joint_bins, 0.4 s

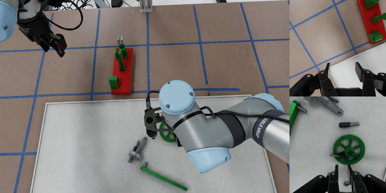R joints 115 -84 124 -129 -98 -69, 358 -104 82, 2 -14 -99, 100 6 1, 22. L joints -84 -104 -90 -76 91 30, 599 304 237, 0 0 -100, -42 -91 0, 57. Camera 176 -4 792, 41 2 -91, -2 -100 -4

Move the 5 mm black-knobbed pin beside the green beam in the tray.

131 131 126 130 126 149 65 128 128 128 128 128 128 165
